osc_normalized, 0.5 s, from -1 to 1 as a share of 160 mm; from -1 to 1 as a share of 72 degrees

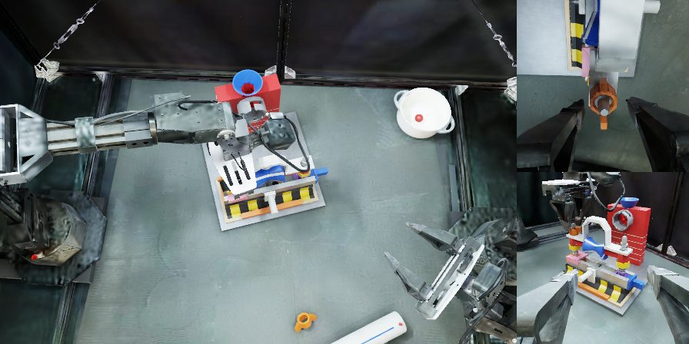R -21 -210 220, 60 80 4, 80 -61 4, 59. L 106 93 163, 0 -2 -100, -92 -39 1, 36. Camera -180 24 943, 36 2 -93, 5 -100 0

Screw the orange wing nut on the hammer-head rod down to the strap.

[0.000, 0.000, 0.000, 0.000, 0.000, 0.000, -1.00, 0.000, 0.000, -0.029, 0.000, 0.000, 0.000, -0.23]
